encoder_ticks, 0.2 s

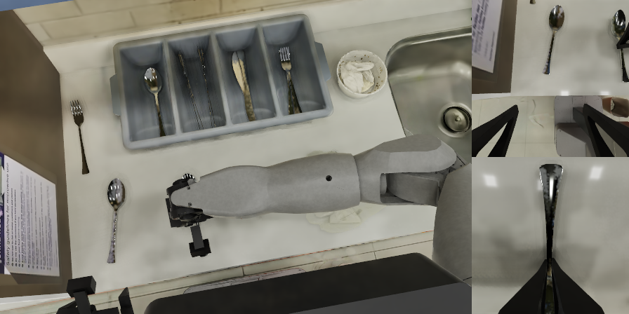R joints -49 -21 94 102 46 8 81, 347 105 13, 5 -1 -100, -8 100 -1, 7. L joints -59 -8 20 -145 -10 48 28, 186 303 110, 57 -1 -82, 1 -100 1, 89. Camera 177 33 991, 29 -5 -96, -16 -99 0
1487,1813,3118,3204,2571,2134,2970,7,1377,1953,2270,397,1932,2597,2370,89

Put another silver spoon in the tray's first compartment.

1503,1813,3108,3201,2580,2147,2974,0,1377,1953,2270,397,1932,2597,2370,89
